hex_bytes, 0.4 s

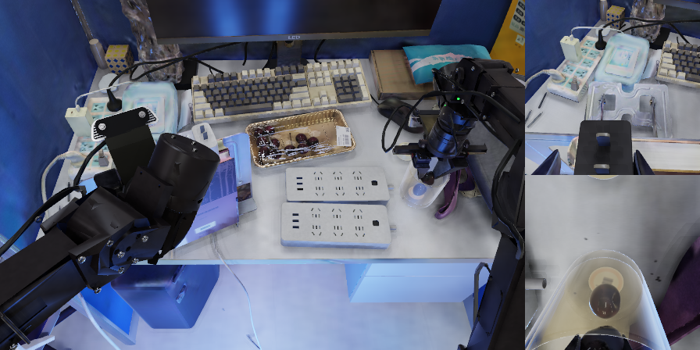R 321 645 445, 0 100 -3, 100 0 -1, 26. L -175 445 328, -37 47 80, 91 2 41, 46. Camera 718, -1 82 57, 100 1 0

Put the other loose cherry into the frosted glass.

80480482082B7F581A9687FC8018197FC7FE802FFF
